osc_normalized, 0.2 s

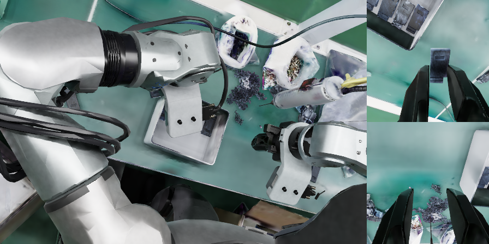R 193 -102 96, 0 0 -100, -2 100 0, 32. L 229 112 92, -2 1 -100, -50 86 2, 18. Camera 72 229 689, 18 -28 -94, 28 -90 32

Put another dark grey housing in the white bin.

[-0.058, -0.303, -0.044, -0.006, -0.002, 0.096, 0.21, -0.146, -0.169, -0.010, -0.012, 0.000, -0.377, 0.71]
